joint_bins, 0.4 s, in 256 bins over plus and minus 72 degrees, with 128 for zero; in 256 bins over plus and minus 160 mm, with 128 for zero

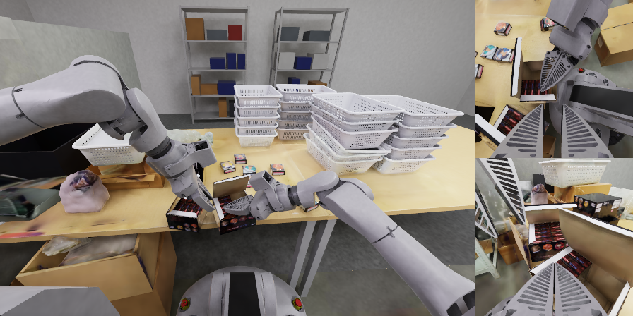R joints -75 -32 -22 -117 10 -44 48, 248 53 87, 32 79 -53, 93 -37 1, 0. L joints 16 67 58 -139 -64 78 -22, 191 104 169, 25 -34 -90, -94 -31 -15, 33. Base. Camera -239 24 581, 86 -1 -51, 0 -100 1

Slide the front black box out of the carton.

128 127 129 129 129 129 129 0 128 128 128 128 128 128 128 72 128 128 128
